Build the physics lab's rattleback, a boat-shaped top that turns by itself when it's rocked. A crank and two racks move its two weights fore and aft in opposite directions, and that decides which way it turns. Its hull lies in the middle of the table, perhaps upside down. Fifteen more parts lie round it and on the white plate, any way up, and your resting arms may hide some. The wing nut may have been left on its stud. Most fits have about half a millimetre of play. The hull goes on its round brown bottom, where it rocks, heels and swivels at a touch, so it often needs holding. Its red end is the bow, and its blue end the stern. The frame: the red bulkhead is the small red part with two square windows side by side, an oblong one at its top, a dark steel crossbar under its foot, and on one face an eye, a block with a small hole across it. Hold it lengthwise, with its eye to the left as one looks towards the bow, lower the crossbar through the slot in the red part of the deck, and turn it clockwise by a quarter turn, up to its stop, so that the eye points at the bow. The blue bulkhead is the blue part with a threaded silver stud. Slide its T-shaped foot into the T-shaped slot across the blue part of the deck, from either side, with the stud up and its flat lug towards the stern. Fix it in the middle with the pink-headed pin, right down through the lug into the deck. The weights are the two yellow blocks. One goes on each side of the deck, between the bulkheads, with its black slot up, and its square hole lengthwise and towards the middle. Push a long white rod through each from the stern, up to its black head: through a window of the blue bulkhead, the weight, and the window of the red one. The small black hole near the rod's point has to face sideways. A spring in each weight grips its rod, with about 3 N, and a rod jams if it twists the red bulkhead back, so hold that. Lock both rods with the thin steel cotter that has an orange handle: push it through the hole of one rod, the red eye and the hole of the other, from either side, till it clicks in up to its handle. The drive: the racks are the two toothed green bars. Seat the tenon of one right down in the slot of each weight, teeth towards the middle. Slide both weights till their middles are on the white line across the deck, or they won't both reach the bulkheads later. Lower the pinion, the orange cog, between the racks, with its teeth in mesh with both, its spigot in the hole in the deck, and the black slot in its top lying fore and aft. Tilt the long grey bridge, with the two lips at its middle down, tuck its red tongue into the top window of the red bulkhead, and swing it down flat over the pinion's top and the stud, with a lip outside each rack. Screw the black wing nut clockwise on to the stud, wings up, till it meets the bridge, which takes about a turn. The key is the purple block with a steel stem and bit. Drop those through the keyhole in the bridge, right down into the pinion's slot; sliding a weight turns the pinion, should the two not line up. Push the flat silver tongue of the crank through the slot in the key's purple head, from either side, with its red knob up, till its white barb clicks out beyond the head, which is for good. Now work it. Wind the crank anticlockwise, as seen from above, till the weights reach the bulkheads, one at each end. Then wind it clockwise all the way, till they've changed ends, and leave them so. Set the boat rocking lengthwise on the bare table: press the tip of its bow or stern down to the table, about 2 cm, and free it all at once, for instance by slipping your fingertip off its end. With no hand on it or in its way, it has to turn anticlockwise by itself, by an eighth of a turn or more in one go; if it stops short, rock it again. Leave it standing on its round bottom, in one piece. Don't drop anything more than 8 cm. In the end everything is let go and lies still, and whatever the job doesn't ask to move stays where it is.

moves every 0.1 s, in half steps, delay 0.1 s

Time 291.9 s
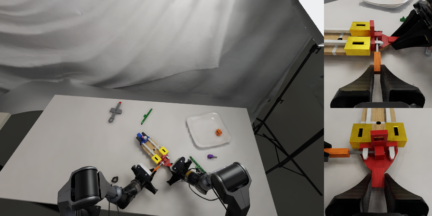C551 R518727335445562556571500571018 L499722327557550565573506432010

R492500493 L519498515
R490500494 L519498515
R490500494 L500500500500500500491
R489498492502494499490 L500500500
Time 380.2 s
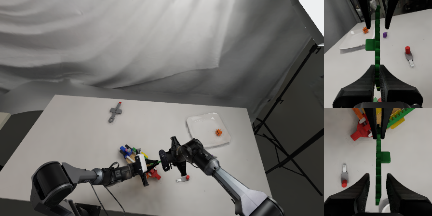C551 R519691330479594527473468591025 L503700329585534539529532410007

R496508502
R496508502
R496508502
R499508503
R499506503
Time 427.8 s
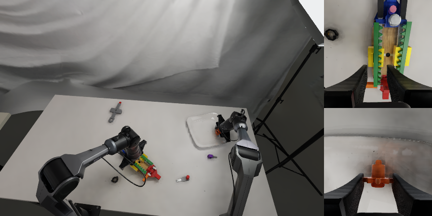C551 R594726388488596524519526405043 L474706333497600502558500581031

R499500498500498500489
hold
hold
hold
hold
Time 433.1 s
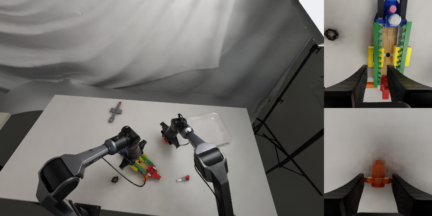C551 R514727375479596516556525421043 L474706333497600502558500581031

R503506501
R503508501499500503490
R504508500
R504506500
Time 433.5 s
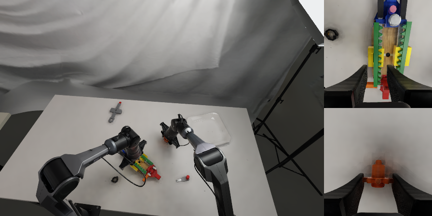C551 R514727375479596516557526422043 L474706333497600502558500581031

R504502500
R504502500
R504502500
R504502500
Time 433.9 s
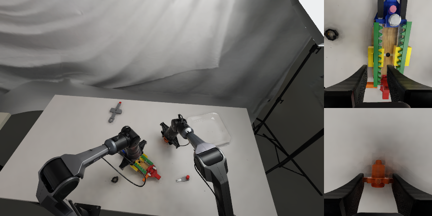C551 R514728375478596516557526422043 L474706333497600502558500581031

R504502500
R504502500
R502502499
hold
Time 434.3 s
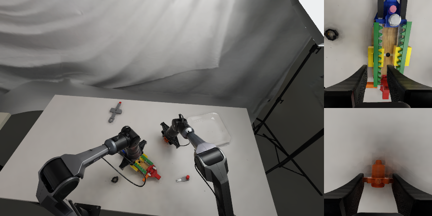C551 R515728376477596516556527422043 L474706333497600502558500581031

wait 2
R500504500
R499506498
R499504498
R499504498
R499504498500498500515
R500504500500498500515
R500504500500498500511
hold
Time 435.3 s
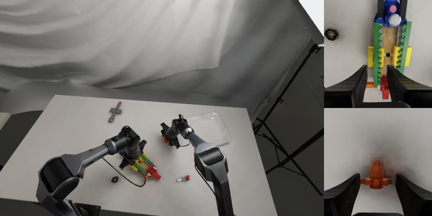C551 R515728375478596516557526422056 L474706333497600502558500581031

hold
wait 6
R505480497
R510462493
R512442488502498499500
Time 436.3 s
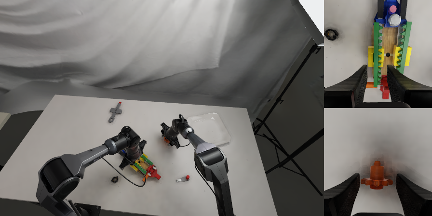C551 R515728375477596516557527422056 L474706333497600502558500581031

R508424480504494498500
R493422472512482497500 L497496508504508498540
R479428466520470495500 L495490518509516496540
R469440460525462492500 L494484525515528495527
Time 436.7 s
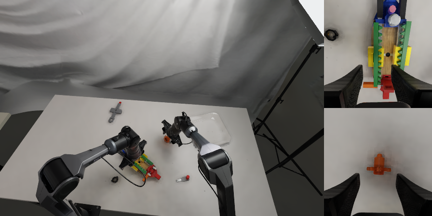C551 R516718373477596518560529425056 L474705333498600503560499580054

R461444461530458492500 L497480530519534493508
R460446464532458493500 L494480534522538494500
R463446465534460492500 L492478533522542496500
R466448463534460492500 L490476534523542497500
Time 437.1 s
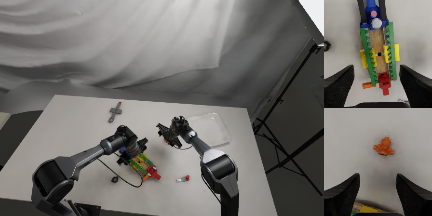C551 R511711367475594525575535444056 L474701337504599511573489567071

R468450462534460492500 L490476534524542499500
R479460452536460491500 L493474535527542500500
R489472445536460491500 L493474535528542502500
R504490436535462490500 L494476532528540502500
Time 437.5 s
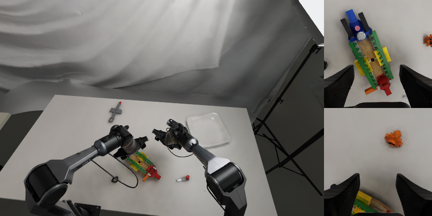C551 R508706360473590535586539467056 L474696342510597522587480546071

R512502429532464489500 L495478531526538503500
R512502443527472491500 L494484525521528501500
R515506444525474492500 L503494525519526502500
R519508439523474493500 L509500527519524502500
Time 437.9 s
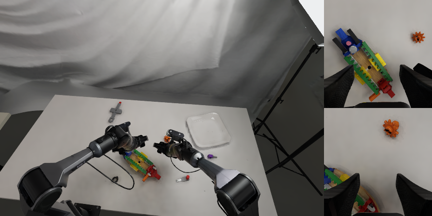C551 R511708348472587541592536487056 L474692346515594531594476526071

R523512433523472493500 L514504529519526502500
R523516429525468492500 L529516532520532499500
R522516427528464493500 L542530535521536498500
R513508445524470495500 L536534529517528498500
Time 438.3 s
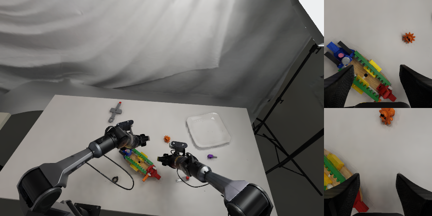C551 R517713337470584546595532504056 L478692350521590538596473509071

R503506456526468494500 L544544530518530500500
R496504464528464493500 L553550534520532499500
R487504469530460492500 L562556536526538498500
R480502477530456489500 L565556537528540498500
